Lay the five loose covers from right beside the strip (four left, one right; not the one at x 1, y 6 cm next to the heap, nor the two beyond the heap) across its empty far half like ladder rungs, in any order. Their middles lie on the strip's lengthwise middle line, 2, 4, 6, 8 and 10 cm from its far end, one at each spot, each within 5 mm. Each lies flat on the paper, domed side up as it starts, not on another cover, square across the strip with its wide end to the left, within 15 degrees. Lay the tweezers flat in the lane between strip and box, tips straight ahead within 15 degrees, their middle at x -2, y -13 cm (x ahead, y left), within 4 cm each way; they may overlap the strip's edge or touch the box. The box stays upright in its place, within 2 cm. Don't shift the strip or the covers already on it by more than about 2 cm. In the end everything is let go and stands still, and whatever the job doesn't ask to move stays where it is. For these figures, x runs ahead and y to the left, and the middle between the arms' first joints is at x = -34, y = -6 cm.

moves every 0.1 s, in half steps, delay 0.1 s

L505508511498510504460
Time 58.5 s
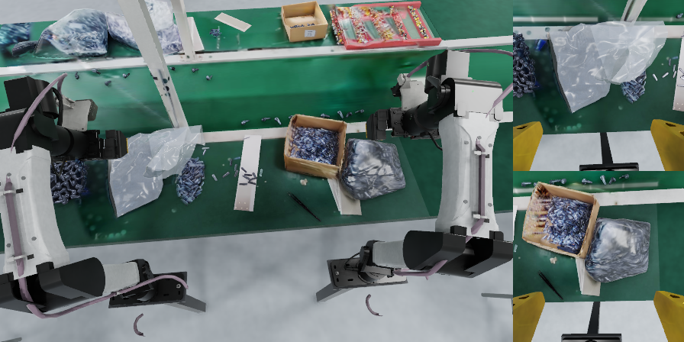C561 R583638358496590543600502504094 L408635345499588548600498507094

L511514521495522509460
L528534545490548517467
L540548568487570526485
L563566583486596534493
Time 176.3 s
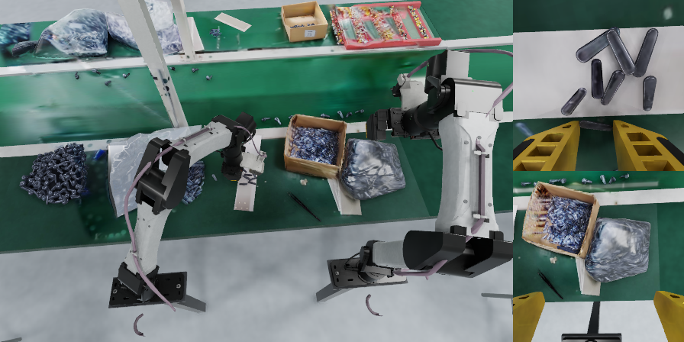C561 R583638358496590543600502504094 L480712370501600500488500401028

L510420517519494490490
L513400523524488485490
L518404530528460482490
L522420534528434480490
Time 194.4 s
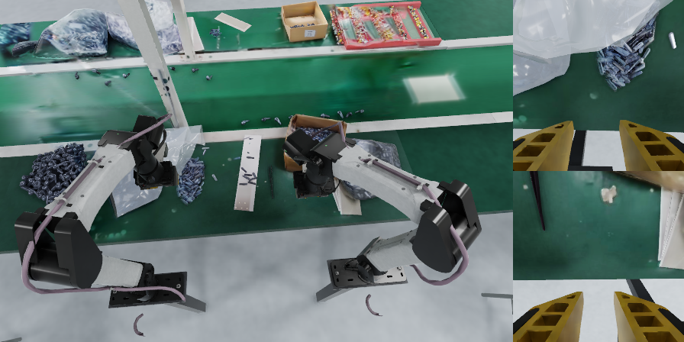C561 R536683337500599511600499507025 L432680344498599513599500513039

R506494499
hold
hold
hold
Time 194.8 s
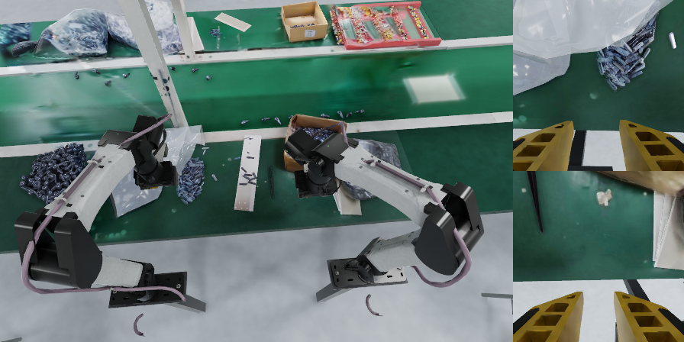C561 R537682337501599513600498507025 L432680344498599513599500513039

hold
hold
hold
hold
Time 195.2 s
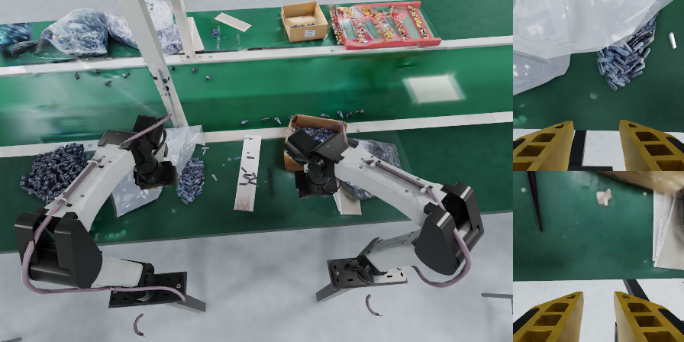C561 R537682337502599513600498507025 L432680344498599513599500513039

hold
hold
hold
hold
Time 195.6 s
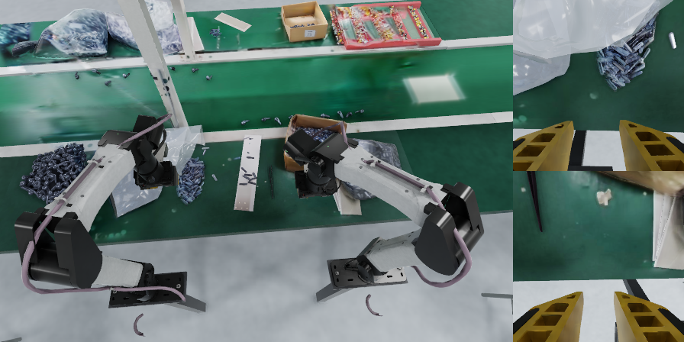C561 R537682337502599513600498507025 L432680344498599513599500513039

hold
hold
hold
hold
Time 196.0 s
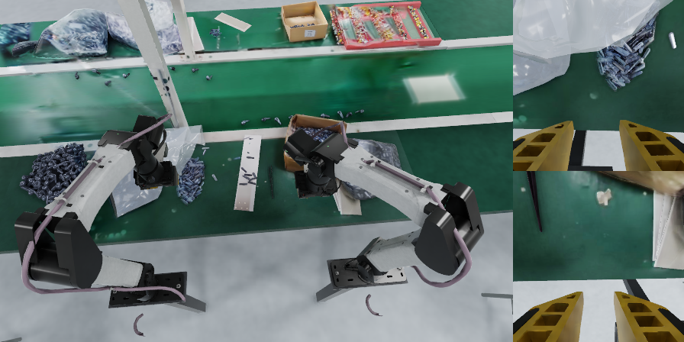C561 R537682337502599513600498507025 L432680344498599513599500513039

done
